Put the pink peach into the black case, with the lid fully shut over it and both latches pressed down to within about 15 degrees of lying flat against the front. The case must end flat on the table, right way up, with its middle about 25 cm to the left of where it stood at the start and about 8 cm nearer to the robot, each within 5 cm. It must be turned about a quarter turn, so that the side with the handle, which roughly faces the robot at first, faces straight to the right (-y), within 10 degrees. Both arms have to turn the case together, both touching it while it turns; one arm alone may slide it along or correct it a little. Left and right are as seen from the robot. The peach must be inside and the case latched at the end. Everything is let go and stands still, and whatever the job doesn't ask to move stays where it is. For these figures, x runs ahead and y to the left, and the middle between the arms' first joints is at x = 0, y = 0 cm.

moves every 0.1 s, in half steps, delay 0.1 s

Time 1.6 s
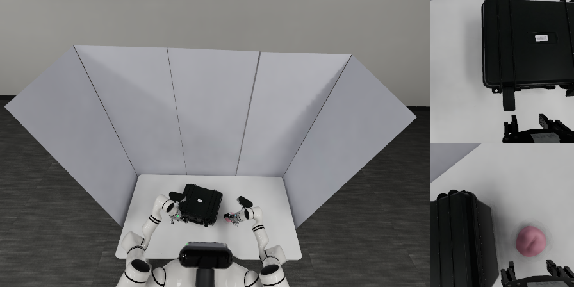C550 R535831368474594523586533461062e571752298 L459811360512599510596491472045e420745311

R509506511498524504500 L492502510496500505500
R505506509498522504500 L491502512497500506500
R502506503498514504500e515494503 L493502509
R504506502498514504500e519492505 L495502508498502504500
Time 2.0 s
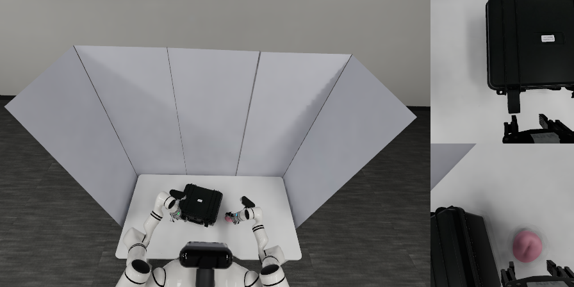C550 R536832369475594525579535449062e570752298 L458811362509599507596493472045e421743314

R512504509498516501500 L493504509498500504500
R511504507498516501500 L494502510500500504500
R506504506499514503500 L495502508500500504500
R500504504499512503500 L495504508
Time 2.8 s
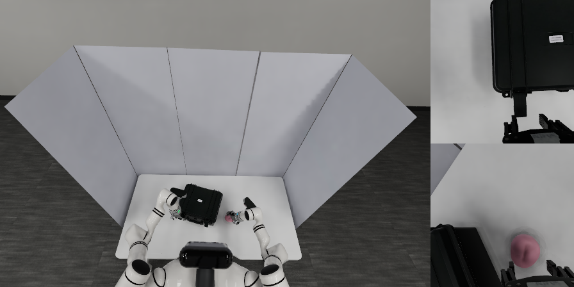C550 R539834371478594527567535435062e573751298 L456812364505600506596497472045e423741317

R503502505499508503500 L498502504
R504504502499508503500 L499502505499502503500
R502504503498508501500 L499502505
R501504502498510501500e512494505 L499502505499500503500
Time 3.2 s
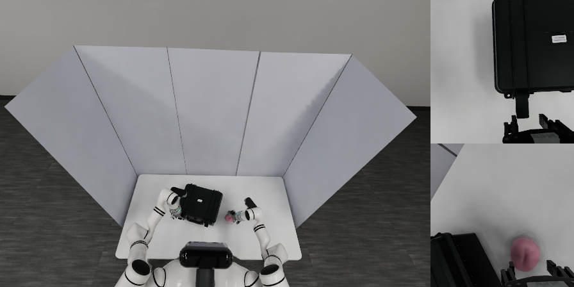C550 R540834372478593528563535431062e574751299 L455813365503600505596498472045e424741318

R499502503499508503500e513492506 L498502504
R506500506501506502500 L499502505498500501500
R508502505500508500500 L499502505
R505504504498510501500 L499502505499500503500
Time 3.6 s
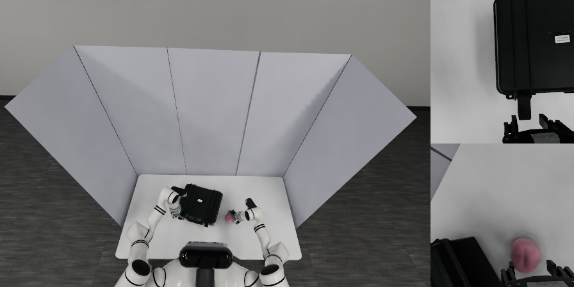C550 R540835373479593529558536427062e575750299 L455813366502600504596499472045e424740319

R502504503498508501500 L499500505
hold
Re511494503
Re511494503
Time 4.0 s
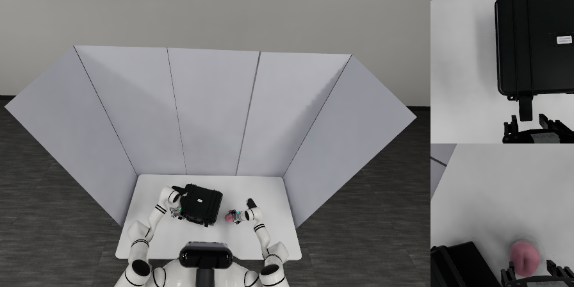C550 R540835373479593529555535425062e574750299 L454813366501600504596500472045e425739320

R504498502
hold
hold
hold
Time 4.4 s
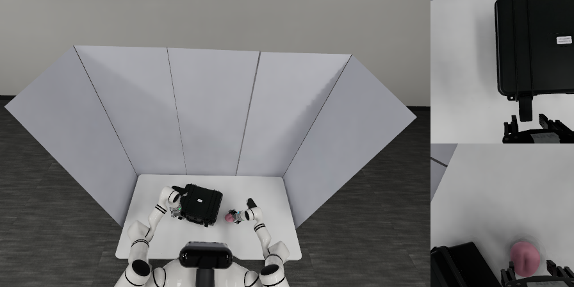C550 R540835373479594529556535425062e575749300 L454813366501600504596500472045e425739320

hold
hold
hold
R498508501 L500506500
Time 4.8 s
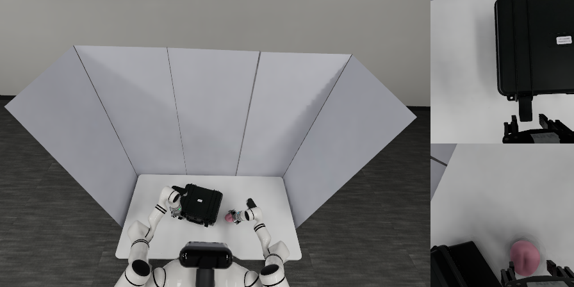C550 R540835373479593529556536425062e575749300 L454813366501600504596500472045e425739320

R495516503 L500512500
R492518502 L500512500
R490516503 L499512498
R490514503 L499510498
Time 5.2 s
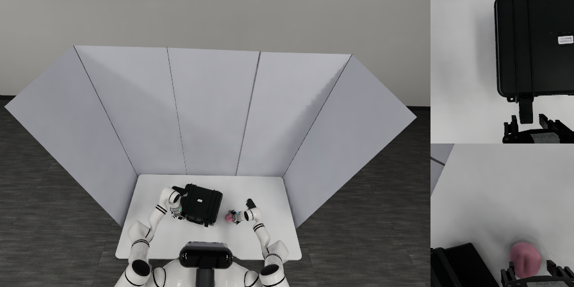C550 R540838374479593529555536425062e574749301 L455815367501600504596500472045e426740319

R492514502 L499510498
R493512504e502492511 L497510499
R493512504e504492511 L497510499
R500508507 L499508498
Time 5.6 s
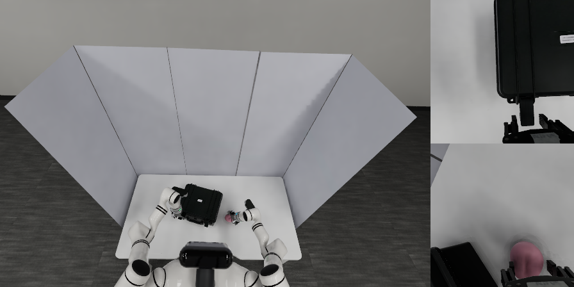C550 R539841374479593529555536425062e573749302 L455817367501600504596500472045e426740319

R500508504 L499506498
R497508502 L499506498
R494508501 L497508499
R494506501 L499506498
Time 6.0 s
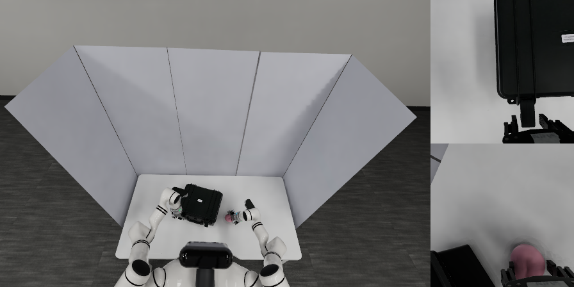C550 R539842375479593529555536425062e573748303 L455818367501600504596500472045e426740319

R494504501 L499504498
R494504501 L499504498
R494506501e504494507 L499506498
R497506502e505492509 L499506498
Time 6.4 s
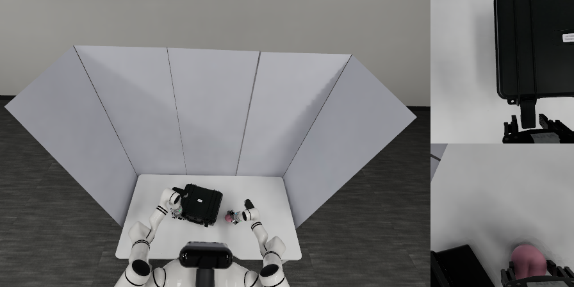C550 R538844375479593529555536425062e572748304 L455819367501600504596500472045e426740319

R501504506 L499504498
R502504503 L497504499
R498504501 L499506498
R496506500 L499506498
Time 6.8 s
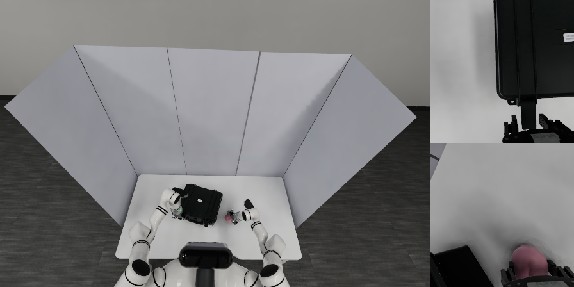C550 R538844376479593529555536425062e572747305 L455820367501600504596500472045e426741319

R494506501 L499504498
R496506500 L497504499
R496506500 L499504498
R496504500 L499504498
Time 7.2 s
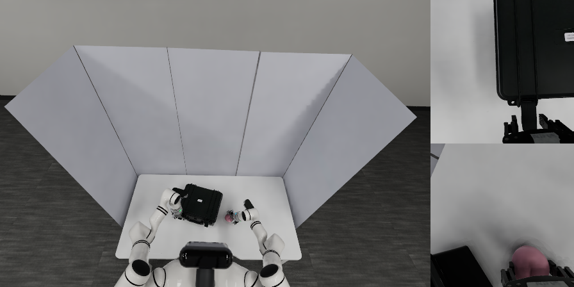C550 R538845376479593529555536425062e571747306 L455820367501600504596500472045e427741319

R496502498500500500491 L499502498498502501460
R496502498500500500491e506494503 L497502499498502501460
R498502497498500501494e508494505 L500500500500500500467
L499500498500500500478
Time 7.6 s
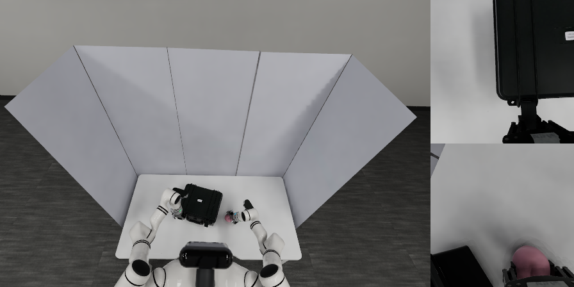C550 R538846376479593529555536425056e571746306 L455820367501600503596500472022e427741319

L499500498500500500478
L499500498500500500478
hold
hold
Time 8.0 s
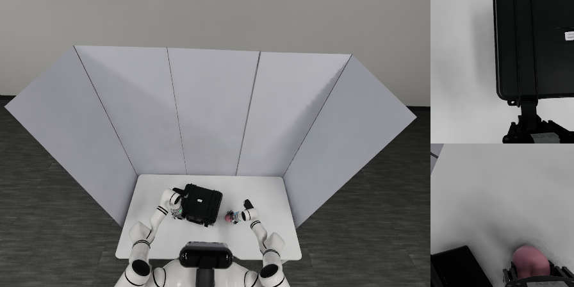C550 R538846376479593529555536425055e571746307 L455820367501600504596500472022e427741319

hold
hold
R500492500 L500490500
R499482498 L501478502
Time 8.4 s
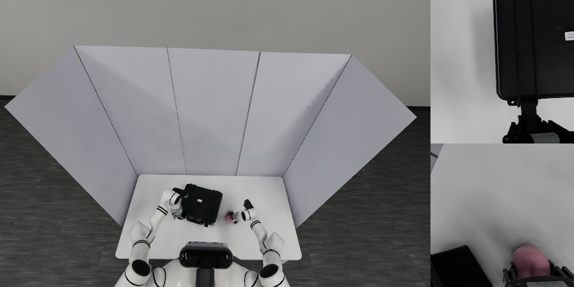C550 R537845376479594528555535424055e572746306 L455820367501600504596500472022e426740319

R499476498503502501500 L500470504502500499490
R503478498 L501468506
R503480494500506500500 L502470508503500498490
R500480493498508501500 L502470508
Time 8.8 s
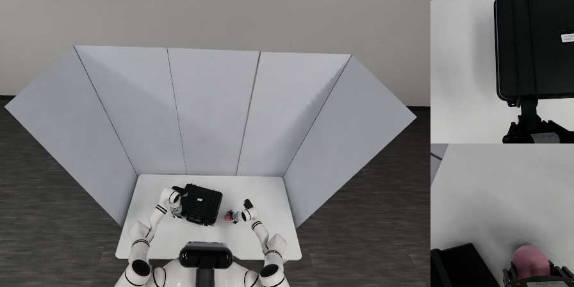C550 R537841375479593529552536423055e575746304 L455814368501600505596500472023e425739320

R495480491499508503500 L504470507
R497482490501510502500 L505468504503500498490
R497482488501510502500 L504468502
R495482484499510503500 L504470500503500498490
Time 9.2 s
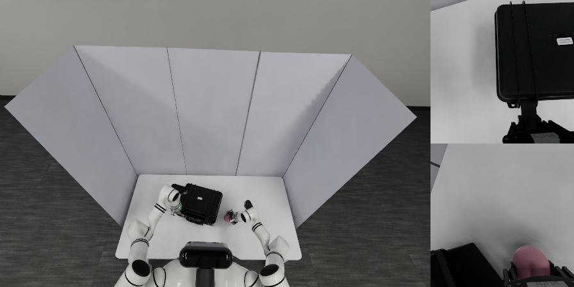C550 R535837372480593530546536419055e577747302 L455808369502600507596500471023e424738321

R496482486499510503500 L505470497
R495482487501510502500e514500489 L506470499
R495482487501510502500e513500490 L507470496502500499490
R496482486501508502500 L510470497
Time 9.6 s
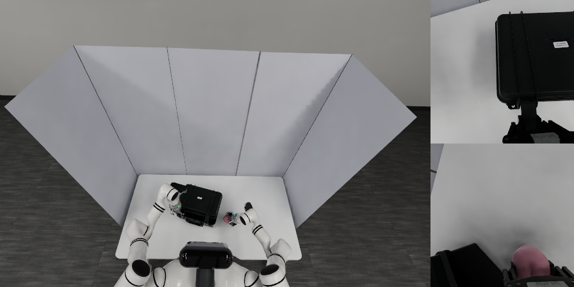C550 R534833369480593531539536416055e579748300 L455802368502600508596500472023e424737321

R496482486499510503500 L509470495503502498490
R494482485499510503500 L509470495
R492480486499510503500 L509470495503502498490
R488480484500510504500 L509470495
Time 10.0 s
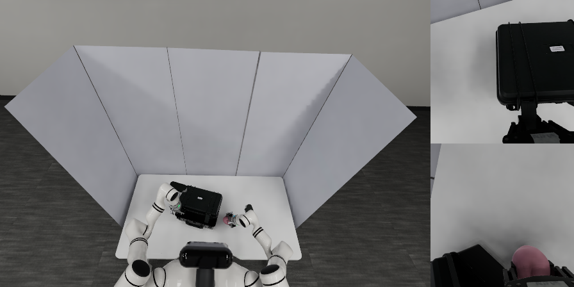C550 R533830366481593531532536412055e580749297 L456797367503599510596500472023e423736322

R490480483502512503500 L510468497503500498490
R490480483499512503500 L510468497
R489480481499510503500 L511470498503502498490e487480510
R488478484500512504500 L512470500e484476512
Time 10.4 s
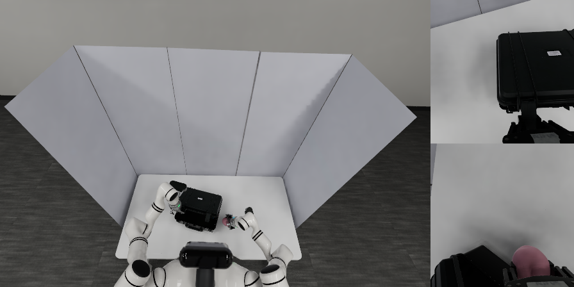C550 R531826362482593533524536410055e580751294 L457791366503599512596500473023e423734323

R487480482500512504500e505502492 L513470502505504497490
R487480482500512504500e504500495 L514470504506502499490
R489478486501510502500 L514472504
R490478487501512502500 L513472506503502498490e492474514
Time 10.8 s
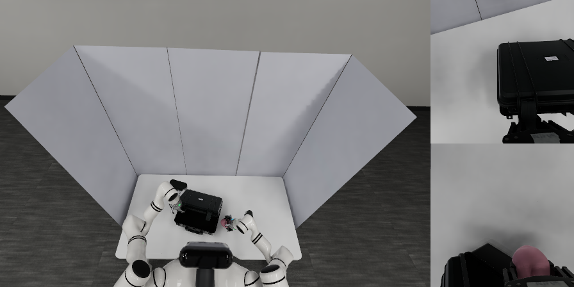C550 R529822359483593534515536408055e579752293 L459786366503599515596501472023e421730325

R480480486500512504500 L512474509e488470514
R480480486500512504500 L513474513505502497490
R477482488500512504500e494500506 L516474519505500497490
R475482489500512504500e495498512 L517476520
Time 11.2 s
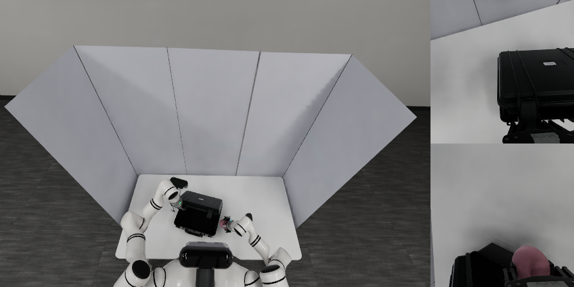C550 R525819355484592535504536407055e577753292 L460782368504599517596501472023e421726327

R476482495501508502500 L516478523503502498490
R476484498501508502500 L515478526505502497490e496468514
R471486498502508503500 L515480529505502497490e494468513
R472488500502508503500 L513482530
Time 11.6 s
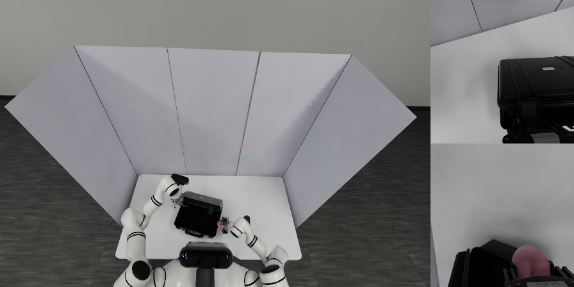C550 R522816354485592536497536407055e575753294 L462778373505598518596500472023e421722330

R470490501500510504500e491492524 L511486523
R467490503500512504500e491488528 L511490519
R471490510504510502500 L509494511
R469492511502510503500 L507496508
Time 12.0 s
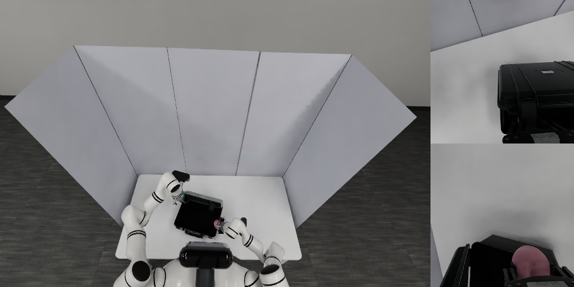C550 R516815355486592537488536407055e571752298 L463777376505598518596501472022e422719331

R465496507500510504500e479492524 L506496506
R466496509500512504500e482486529 L508496505
R468496512502510503500 L506496503e491492501
R470496513502510503500 L506498503e488490500
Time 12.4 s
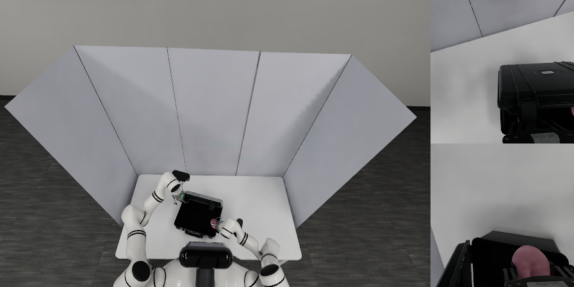C550 R511815356487592538479535409055e567751301 L463777376505598519596501472022e422718331

R478496506 L506498503
R481496507e497480530 L505498501
R480498509e499474538 L504498500
R483496515502500499500
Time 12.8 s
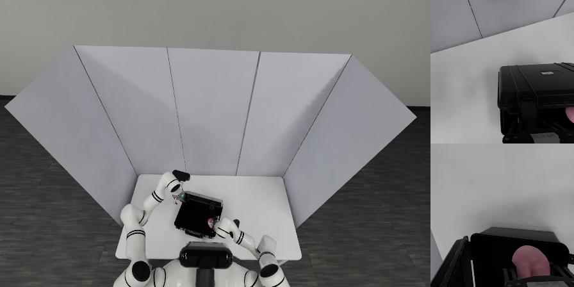C550 R506815357487592538476534409055e564749304 L463776376505598519596500472023e422717331

R483496510
R478498506
R479498508e495478526
R483496507e502474531
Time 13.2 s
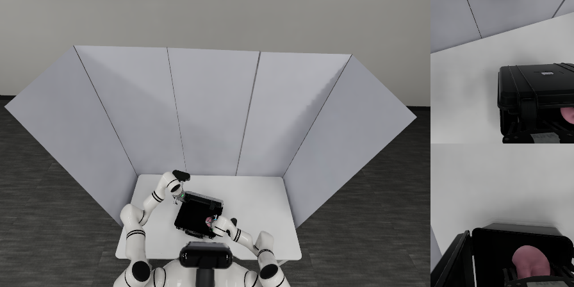C550 R503815357488592537475534409055e562747308 L464776376506598519596500472023e421717331

R490494511
R489496509
R487498505
R484498505e498482520
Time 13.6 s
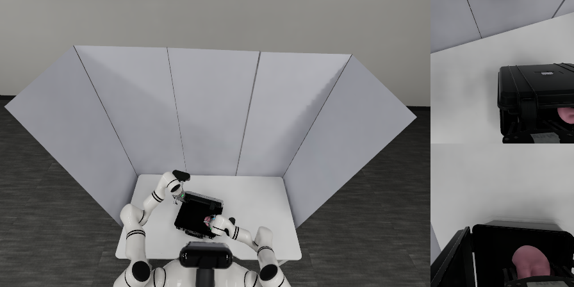C550 R502815359488592538476535409055e562744312 L464776376506598519596500472023e421717331

R486498504e500478523
R492494510
R495496508
R493498504
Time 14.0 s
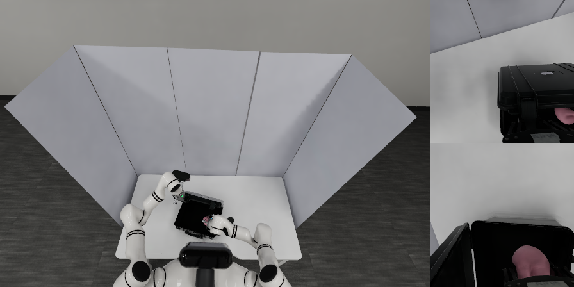C550 R500815359488592538476534409055e561741315 L464776376506598519596500472023e421717331

R490498503e499484514 Le491494501
R489498504e500480519 Le491492501
R493496509
R495496508
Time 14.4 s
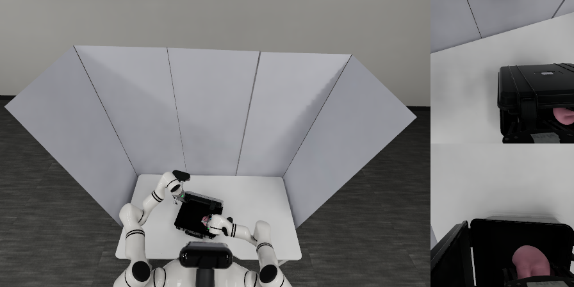C550 R499815359488592538475534409055e560739316 L464776376506598519596500472023e421716331

R491496505
R490498503
R489498502e496482514
R489498502e497480515
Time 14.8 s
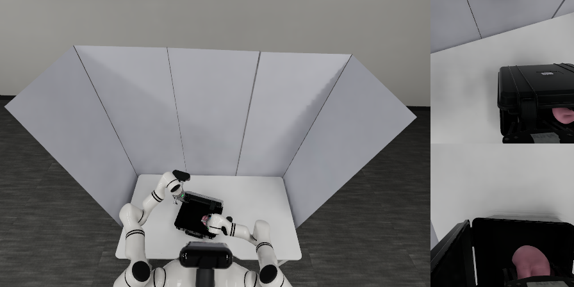C550 R498815359488592538475534409055e560738317 L464776376506598519596500472023e421716331

R491494508
R494496506
R493498504
R492498502
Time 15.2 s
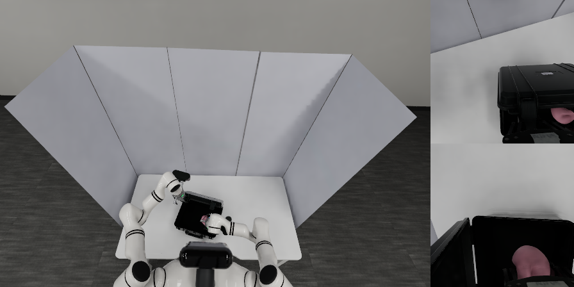C550 R497815360488592538475535409055e559736319 L464776376506598519596500472023e421716331

R493498500e499488510
R493498500e501488509
R498496504
R498496504
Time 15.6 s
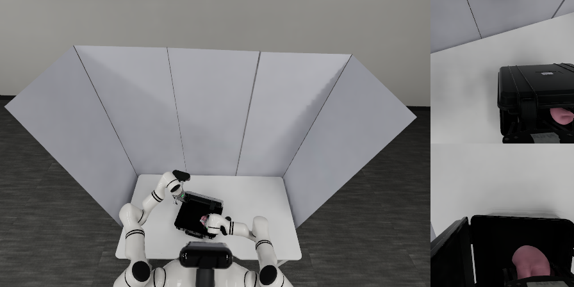C550 R496815360488592538476535410055e559735320 L464776376506598519596500472023e421716331

hold
hold
R500512504
R502522511
R504528511
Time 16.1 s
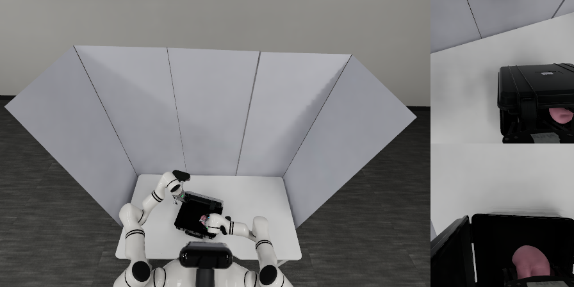C550 R497817362488591539476535410055e558735320 L464776376506598519596500472023e421716331

R501528509
R501528509
R502528508
R502530508e495496503
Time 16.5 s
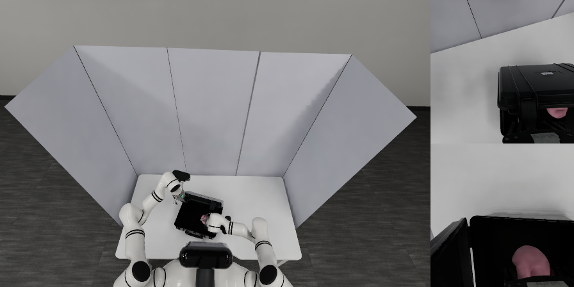C550 R497822364488591539476535410055e558736319 L464776376506598519596500472023e421716331

R502530508e493494504
R501524513
R501524513
R499526510
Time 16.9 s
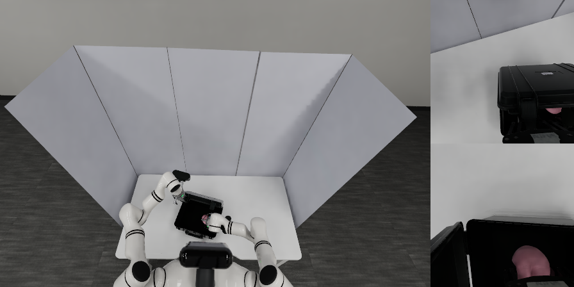C550 R498828366488591539475535410055e556736319 L464776376506598519596500472023e421716331

R500528507
R501528509
R500530507e487498501
R501528509e486496504
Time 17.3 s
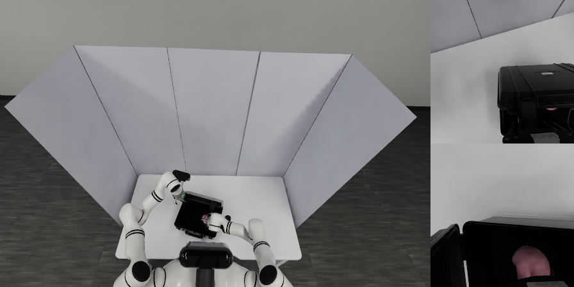C550 R498833368488592538475535409055e554737318 L464776376506598519596500472023e421716331

R499524510
R500526512
R499520505
R498516504
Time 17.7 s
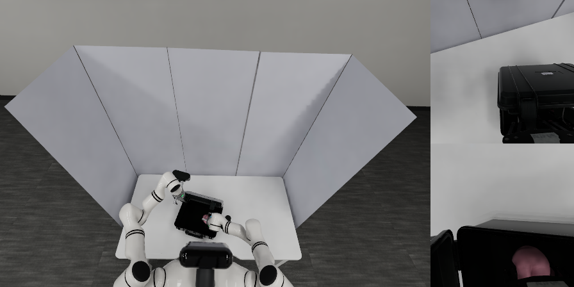C550 R499838370488592538475535410055e552738318 L464776376506598519596500472023e421716331

R496514505
R498514504
R497510502e489492504
R497504502500500500507e492490507
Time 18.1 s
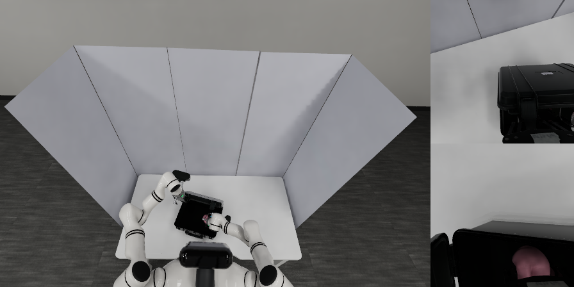C550 R499841370488592538475534409055e550738317 L464776376506598519596500472023e421716331

R499498505503500501507
R500498504503500501505
hold
hold
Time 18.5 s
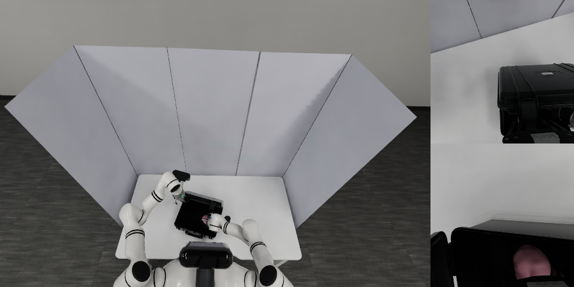C550 R498841371487591539475535410061e550737318 L464776376506598519596500472023e421716331

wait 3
R502494496
R503486494
R504478491
R504474491
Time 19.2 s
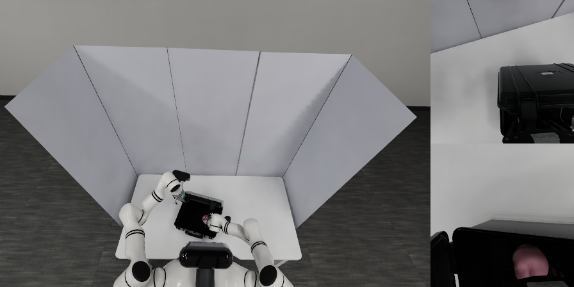C550 R499838370487591539475535410061e552736319 L464776376506598519596500472023e421716331

R504474491e516480516
R503474489e512478516
R499470491
R498472489
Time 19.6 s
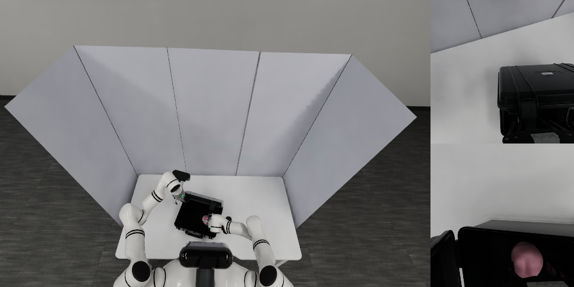C550 R499833367487591539475535410061e555733321 L464776376506598519596500472023e421716331

R497472490
R494472490
R494472490
R496472489
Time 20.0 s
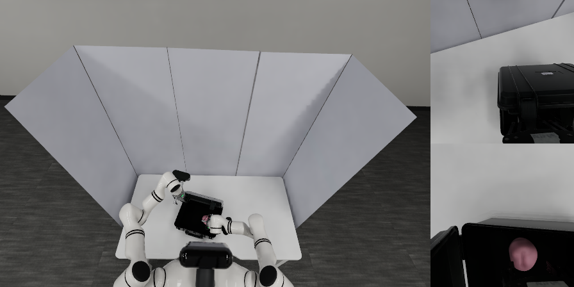C550 R498828364488591539475535410061e557731322 L464776376506598519596500472023e421716331

R493472488
R493472488
R493472488
R494472490
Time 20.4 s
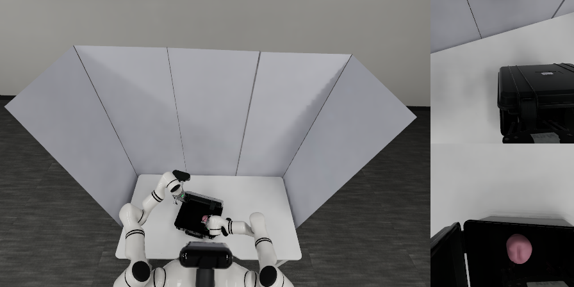C550 R498823361488591539475535410061e557730323 L464776376506598519596500472023e421716331

R493472488
R493474488
R494476490
R497486495
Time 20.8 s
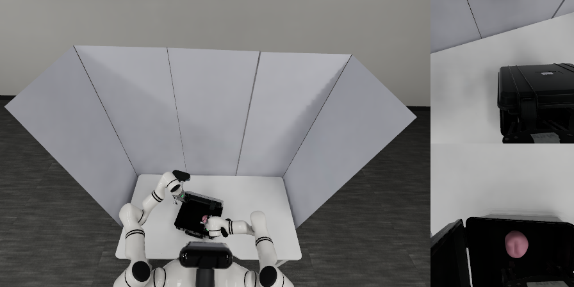C550 R497818359488591539475535410061e558728324 L464776376506598519596500472023e421716331

R497494499
hold
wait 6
R497498488497488495500
R497496476495478491500
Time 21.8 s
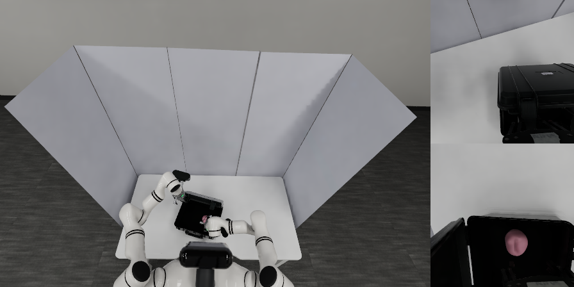C550 R496818358488592538479535409061e558727325 L464776376506598519596500472023e421716331

R498494473497474490460
R500496472497474490460
R498496473497472490460 L499502498502500499490
R498496473497472490470 L499504494
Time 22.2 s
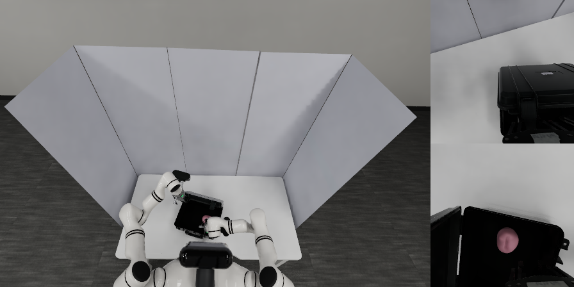C550 R496817352487594533499533406018e557724326 L464776376506598519596500472023e420717331

R498496478498478492482 L495508484504500500490
R499498482499484494500 L494514478
R501498486499484494500 L492516475502500499490
R500500484499484494500 L492518475502500499490
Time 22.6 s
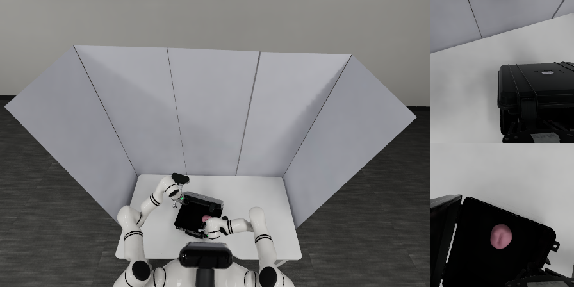C550 R495817347487595529514531406000e556722327 L463778373506597522596500472023e417720329

R500500484500484496500 L491520473502500499490
R499500482499484494500 L492520475504500500490
R499500482499484494500 L492520475
R498500485499484494500e497504499 L493520476503500498490
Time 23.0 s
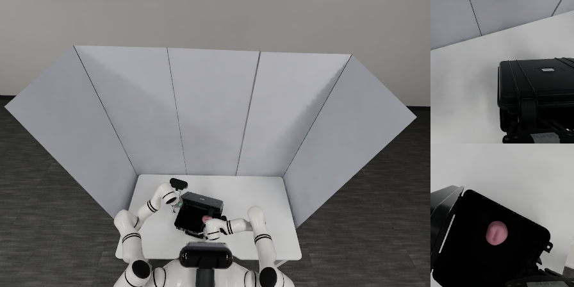C550 R495816344488595527525530408000e555721328 L461781368507597524596500472023e413724326

R498500480499482494500e496506498 L493520476
R499502479497484495500 L494520478502500499490
R499502479499484494500 L495520480504500500490
R499502482499484494500 L495522480
